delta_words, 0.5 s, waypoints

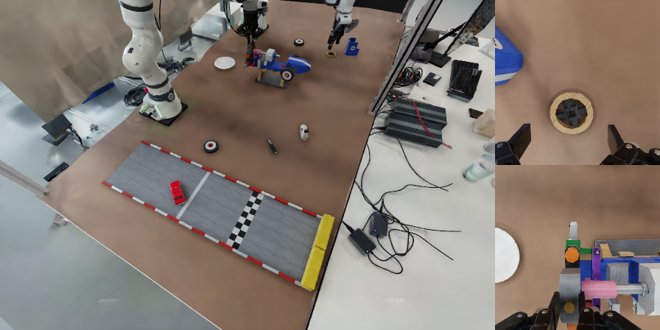R 9 668 1283, 1 100 1, 92 -1 -40, 24. L 560 810 1490, 1 100 0, -70 1 -72, 87. Camera 869, -1 83 56, 100 2 0

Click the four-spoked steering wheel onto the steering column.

R left 2 down 23 near 2 tipleft 2 close 24 L tipaway 0 open 1
